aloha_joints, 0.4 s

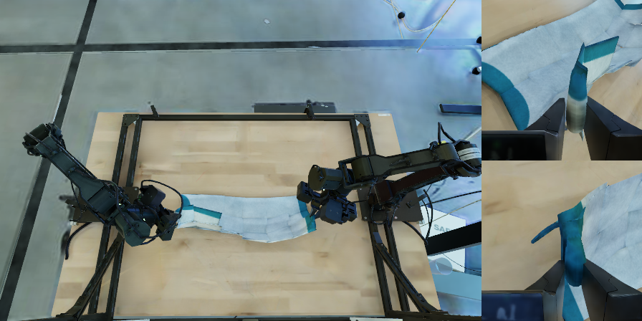R joints 6 69 47 -46 -16 -67, -66 -203 134, -31 34 -89, 32 92 24, 11. L joints -41 55 39 -43 -35 -87, -79 226 160, 16 -69 -71, -60 -64 49, 12. Camera -298 38 1049, 41 -1 -91, -1 -100 1
[-0.709, 0.955, 0.675, -0.750, -0.619, -1.524, 0.15, 0.097, 1.203, 0.824, -0.799, -0.280, -1.162, 0.14]

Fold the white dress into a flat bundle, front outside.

[-0.686, 0.937, 0.737, -0.839, -0.655, -1.461, 0.00, 0.017, 1.162, 0.842, -0.837, -0.320, -1.194, 0.00]
